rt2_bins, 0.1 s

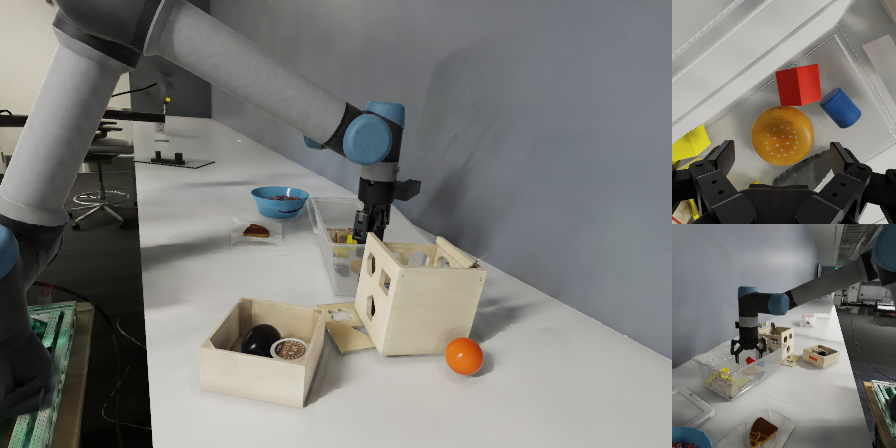R 650 35 55, 0 0 -100, -81 -59 0, 85. Camera 208 -633 367, 45 84 -31, 89 -44 8

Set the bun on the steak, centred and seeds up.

0 128 128 121 128 128 128 0
